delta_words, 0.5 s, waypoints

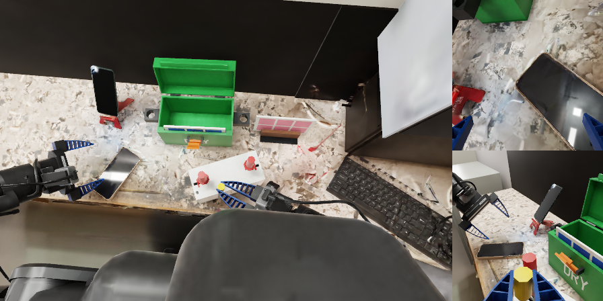R -5 672 90, -86 22 47, 50 10 86, 16. L -379 829 185, 62 66 43, 22 38 -90, 101. Camera 914, 0 97 26, 100 0 0

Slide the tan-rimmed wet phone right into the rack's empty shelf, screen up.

R right 0 close 16 L left 5 down 34 near 64 tipnear 7 ccw 28 tipright 20 open 1
